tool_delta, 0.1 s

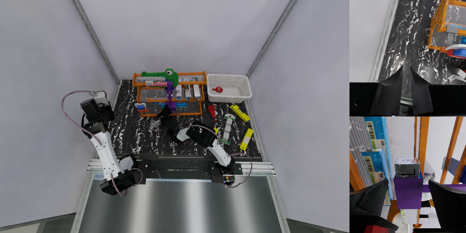R -67 853 541, -36 -1 93, -2 -100 -2, 84. L -374 678 409, -16 57 81, 98 -1 20, 15. Camera 975, -1 87 49, 100 1 0

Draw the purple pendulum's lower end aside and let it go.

R500500500500500500493 L500500500500500500499
